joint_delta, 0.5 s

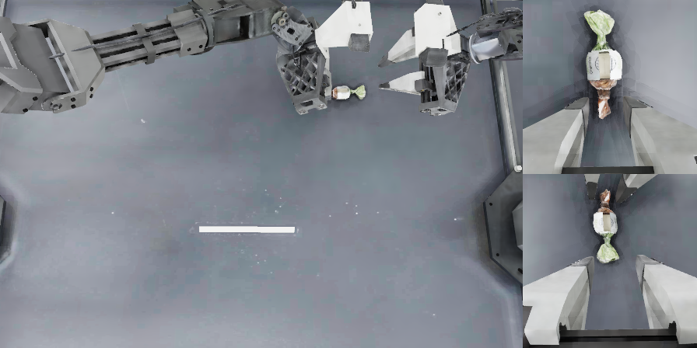R joints -64 -3 51 69 35 -123, 232 -213 78, 10 67 -74, 99 1 15, 30. L joints 28 51 -35 -24 54 37, 234 -122 19, -14 -48 -87, -99 0 16, 24. Camera -141 -7 810, 28 -2 -96, 0 -100 2

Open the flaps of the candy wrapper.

R508501488468507542499 L558367689274485769499
